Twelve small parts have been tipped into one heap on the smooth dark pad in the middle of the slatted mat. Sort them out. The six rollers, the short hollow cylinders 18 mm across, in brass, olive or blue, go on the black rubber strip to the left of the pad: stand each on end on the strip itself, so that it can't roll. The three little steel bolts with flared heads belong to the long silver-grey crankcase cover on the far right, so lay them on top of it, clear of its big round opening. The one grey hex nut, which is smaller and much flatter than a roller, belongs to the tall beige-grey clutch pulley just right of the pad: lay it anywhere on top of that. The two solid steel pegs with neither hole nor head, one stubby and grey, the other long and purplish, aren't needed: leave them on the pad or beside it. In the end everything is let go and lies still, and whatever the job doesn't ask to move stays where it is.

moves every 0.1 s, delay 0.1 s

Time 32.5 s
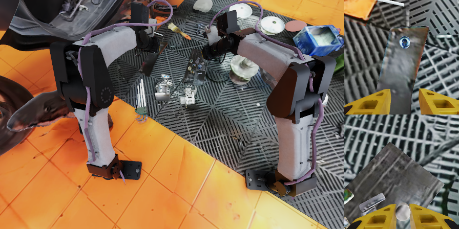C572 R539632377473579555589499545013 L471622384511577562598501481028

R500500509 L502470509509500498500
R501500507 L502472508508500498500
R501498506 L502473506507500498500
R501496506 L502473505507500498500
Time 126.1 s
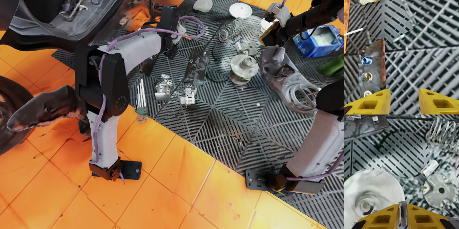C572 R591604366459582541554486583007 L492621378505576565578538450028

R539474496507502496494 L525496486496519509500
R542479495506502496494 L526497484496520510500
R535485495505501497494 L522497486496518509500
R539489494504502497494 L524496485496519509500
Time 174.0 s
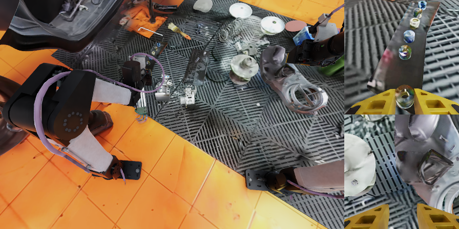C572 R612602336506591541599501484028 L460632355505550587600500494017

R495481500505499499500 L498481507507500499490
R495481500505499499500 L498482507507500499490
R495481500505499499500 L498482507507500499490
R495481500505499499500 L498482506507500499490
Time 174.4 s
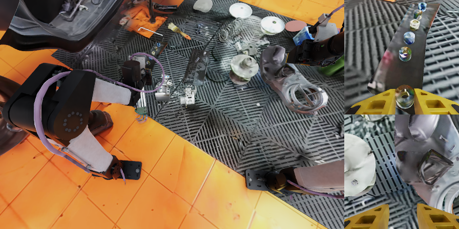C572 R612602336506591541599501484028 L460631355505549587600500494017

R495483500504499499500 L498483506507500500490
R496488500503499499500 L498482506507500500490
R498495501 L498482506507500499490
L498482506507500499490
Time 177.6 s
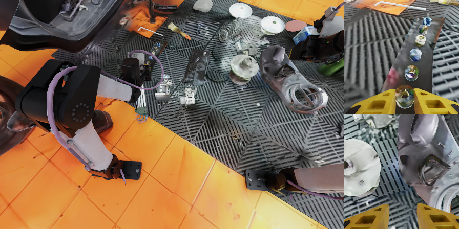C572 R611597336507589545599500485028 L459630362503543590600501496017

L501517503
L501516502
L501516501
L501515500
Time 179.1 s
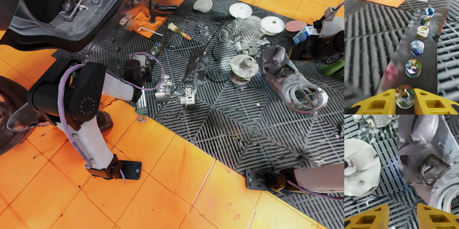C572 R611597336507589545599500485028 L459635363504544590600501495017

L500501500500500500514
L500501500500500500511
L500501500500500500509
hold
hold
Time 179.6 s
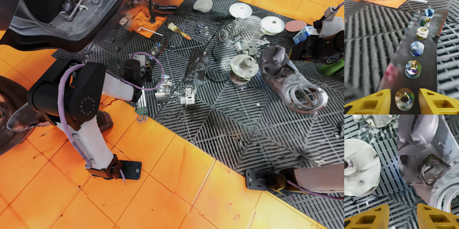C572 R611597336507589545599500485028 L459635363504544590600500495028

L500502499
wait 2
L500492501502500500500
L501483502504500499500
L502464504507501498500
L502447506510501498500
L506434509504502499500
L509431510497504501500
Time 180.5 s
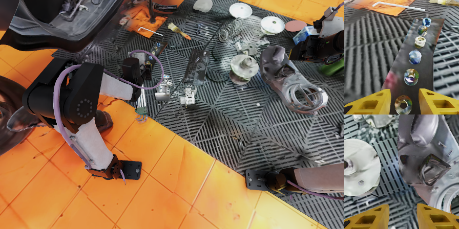C572 R611597336507589545599500485028 L459629364505540591600500494028

L511445506487505503500
L512464496479507504500
L510488480471507506500
L509501469467508506500
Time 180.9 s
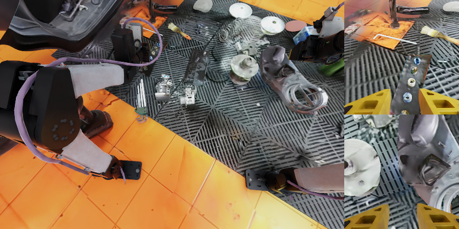C572 R611597336507589545599500485028 L462606371509542590600500490028

L507505464470507506500
L505502464475506504500
L504499467481505503500
L503496471485504502500
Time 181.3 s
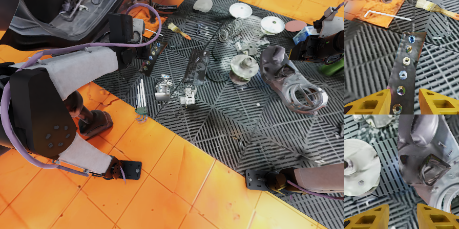C572 R611597336507589545599500485028 L463607365511564576599502485028

L503492477489503502500
L504489480492503501500
L504486481494503501500
L504486481494503500500
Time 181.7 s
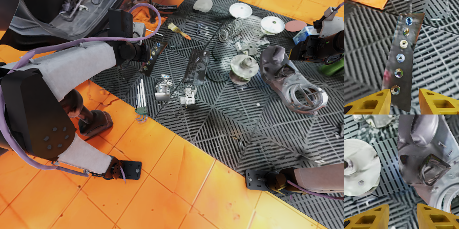C572 R611597336507589545599500485028 L463609360511573568599501483028

L504485484496503500500
L504484488
L504484490
L504484492
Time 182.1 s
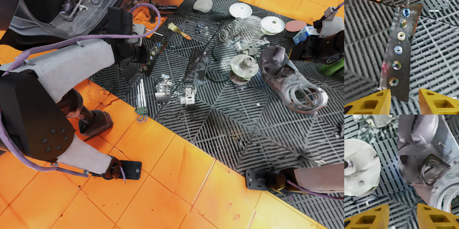C572 R611597336507589545599500485028 L463609358512576564598501481028

L504483493
L504482494
L504482494
L504482494
L504482494
L504483494
L504482494
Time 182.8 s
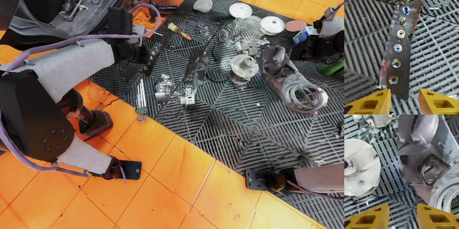C572 R611597336507589545599500485028 L463609357512577563598501481028

L504484496
L503489496
L502492496
L502492496
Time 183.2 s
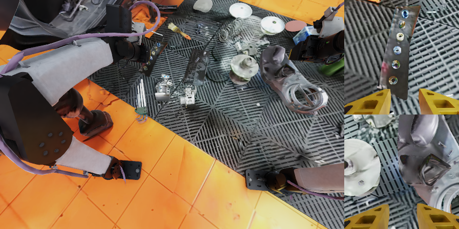C572 R611597336507589545599500485028 L464607357512576564598501481028

L502492496
L502492496
L502492496
L502492496
L502492497
L502494498
L502496499
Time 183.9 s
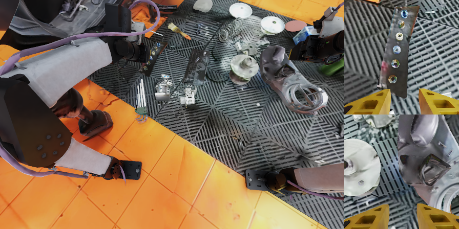C572 R611597336507589545599500485028 L464606356512576564598501480028

L502497499
L501497499
L501497499
L501497499
L501497499
L501497499
L501497499
L501497499
L500498500
L500499500
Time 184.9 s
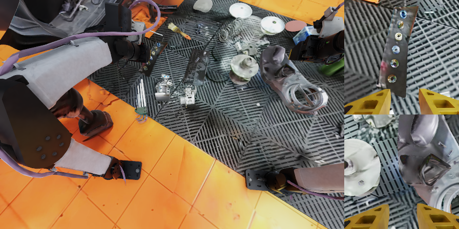C572 R611597336507589545599500485028 L464605356513576564598501480028

hold
hold
hold
hold
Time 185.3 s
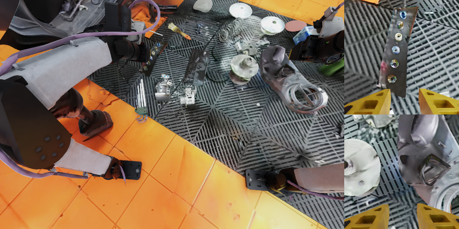C572 R611597336507589545599500485028 L464605356513576564598501480028

done
